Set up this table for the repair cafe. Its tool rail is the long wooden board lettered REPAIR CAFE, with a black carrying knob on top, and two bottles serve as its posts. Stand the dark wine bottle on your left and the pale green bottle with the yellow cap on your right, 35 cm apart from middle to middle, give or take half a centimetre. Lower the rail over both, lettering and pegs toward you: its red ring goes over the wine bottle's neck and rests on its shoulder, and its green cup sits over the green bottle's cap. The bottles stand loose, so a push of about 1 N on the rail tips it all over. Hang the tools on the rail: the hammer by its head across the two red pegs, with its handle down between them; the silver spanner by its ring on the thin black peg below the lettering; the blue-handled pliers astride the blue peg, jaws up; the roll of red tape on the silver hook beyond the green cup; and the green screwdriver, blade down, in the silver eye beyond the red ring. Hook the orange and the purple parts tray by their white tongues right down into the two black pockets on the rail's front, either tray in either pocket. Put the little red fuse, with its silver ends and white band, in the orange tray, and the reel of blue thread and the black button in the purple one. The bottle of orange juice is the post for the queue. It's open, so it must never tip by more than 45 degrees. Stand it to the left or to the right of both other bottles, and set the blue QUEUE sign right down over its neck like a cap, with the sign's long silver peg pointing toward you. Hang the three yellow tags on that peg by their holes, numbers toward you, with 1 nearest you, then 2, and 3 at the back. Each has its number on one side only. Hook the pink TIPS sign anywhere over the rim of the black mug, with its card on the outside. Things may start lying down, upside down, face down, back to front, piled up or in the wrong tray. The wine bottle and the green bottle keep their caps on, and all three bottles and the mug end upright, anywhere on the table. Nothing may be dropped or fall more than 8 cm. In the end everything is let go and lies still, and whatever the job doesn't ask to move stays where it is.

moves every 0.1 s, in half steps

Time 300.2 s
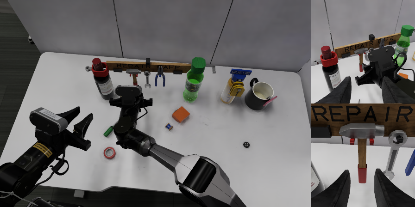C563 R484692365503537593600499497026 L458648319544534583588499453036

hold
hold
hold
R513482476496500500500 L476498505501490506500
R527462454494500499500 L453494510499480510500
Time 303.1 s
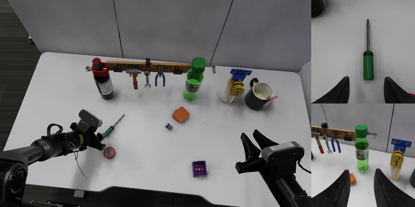C563 R564648304475531592597503526026 L452719330534582547580501440040

R501494506 L499506492
R501494506 L500502496
R503494506 L500502498
R502496504
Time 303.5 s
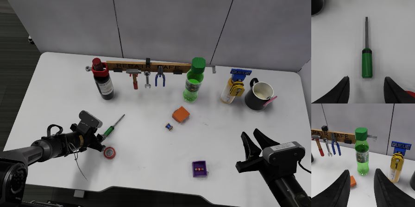C563 R564647304474529592597504526026 L452719330534582546580500440040

hold
hold
hold
hold
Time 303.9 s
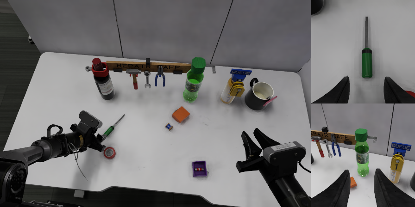C563 R564647304474528592597504526026 L452719330534582546580500440040

L509522511
L519542524
L524552533
L525546541
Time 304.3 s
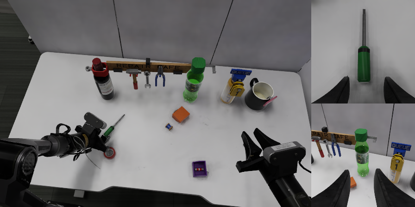C563 R564647304474528592597504526026 L455727331534583544580499440040

L521532538
L516520532
L513512527
L513510525
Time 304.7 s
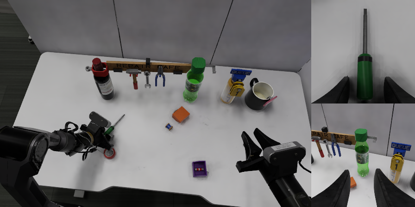C563 R564647304474528592597504526026 L457732334533583544581499441040

L511504521
L506500515
L503500508
L503500506
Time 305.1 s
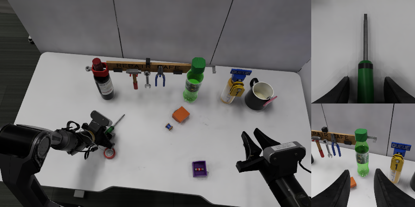C563 R564647304474528592597504526026 L458732336534582546580500440040

L501500506
L501500506
L501500506500500500467
L500500504500500500467
L500500500500500500481
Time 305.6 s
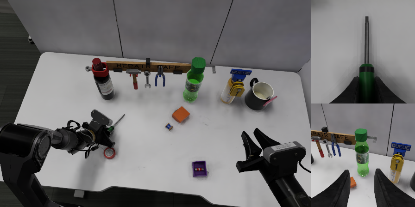C563 R564647304474528592597504526026 L458732337534582546580500440016

L500502498500500500492
L500500498500500500492
L500500498500500500492
L500480498
L500458498
L498438498
